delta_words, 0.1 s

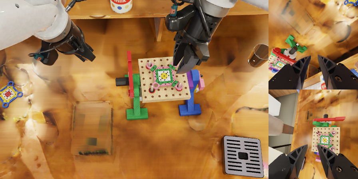R 118 529 310, -28 90 -33, -15 30 94, 31. L -137 564 367, 17 96 21, -77 -1 64, 31. Camera 784, 0 91 42, 100 0 0

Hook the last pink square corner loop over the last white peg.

R left 13 down 5 near 1 tipaway 5 ccw 8 tipright 3 close 1 L right 0 open 1
